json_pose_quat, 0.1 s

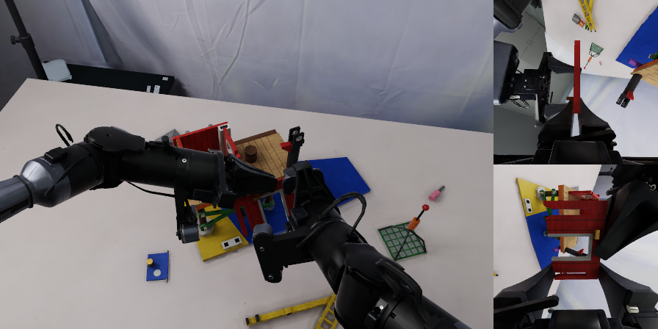R 303 -81 254, 80 32 -50, 40 34 85, 73. L 300 -30 280, 18 -93 -31, 80 32 -50, 5. Camera -16 -55 734, 60 10 -79, 16 -99 0
{"right": {"position": [0.303, -0.081, 0.254], "rotation": [0.314, 0.426, 0.755, 0.387], "gripper": 0.073}, "left": {"position": [0.300, -0.030, 0.280], "rotation": [0.335, 0.322, 0.742, -0.484], "gripper": 0.005}}

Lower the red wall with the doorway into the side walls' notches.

{"right": {"position": [0.302, -0.080, 0.254], "rotation": [0.312, 0.428, 0.753, 0.390], "gripper": 0.088}, "left": {"gripper": 0.000}}
